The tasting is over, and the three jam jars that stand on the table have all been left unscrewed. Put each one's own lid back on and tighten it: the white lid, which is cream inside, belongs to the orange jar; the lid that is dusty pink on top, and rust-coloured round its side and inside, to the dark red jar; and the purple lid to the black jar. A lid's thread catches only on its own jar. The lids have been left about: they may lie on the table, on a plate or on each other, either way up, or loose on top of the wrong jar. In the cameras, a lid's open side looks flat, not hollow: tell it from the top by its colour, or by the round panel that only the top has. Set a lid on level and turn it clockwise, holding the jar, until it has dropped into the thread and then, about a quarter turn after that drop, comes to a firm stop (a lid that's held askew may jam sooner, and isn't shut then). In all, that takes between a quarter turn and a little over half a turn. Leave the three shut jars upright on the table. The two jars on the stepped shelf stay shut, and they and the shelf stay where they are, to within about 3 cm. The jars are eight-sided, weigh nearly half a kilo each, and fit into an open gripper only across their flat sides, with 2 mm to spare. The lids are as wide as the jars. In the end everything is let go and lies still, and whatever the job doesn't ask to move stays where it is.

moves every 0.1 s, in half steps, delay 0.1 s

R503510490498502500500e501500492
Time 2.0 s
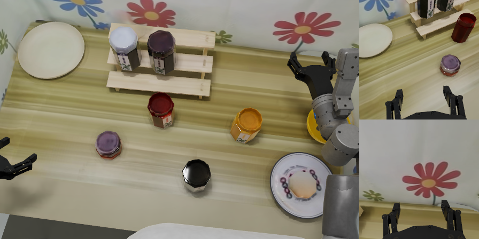C570 R583670355499526597600502501072e576666210 L410676298540559570587500450073e421646181

R511534464490506499500e506498467
R520568425480510499500e513494434
R521594388471512498500e519486404
R518608356465514499500e520474384
R511610333459512498500e523460374
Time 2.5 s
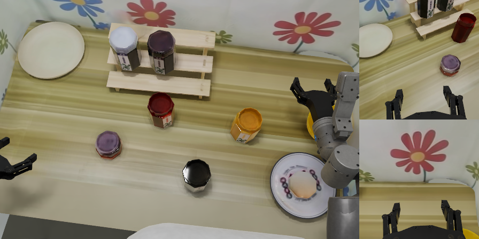C570 R588686334509543590599500490072e579662194 L410676298540559570587500450073e421646181

R501602320455510496500e525448375
R493586319457506494500e524436384
R486566328459504494500e524432396
R483550349463502497500e521434416
R482530383473498498500e516444439
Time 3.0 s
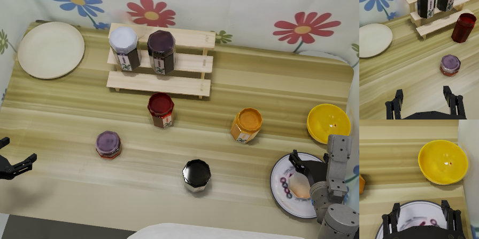C570 R587706292517572568598492484072e585651169 L410676298540559570587500450073e421646181

R488518427484498498500e511464462
R493508467492500499500e506484485
R497502490
hold
hold
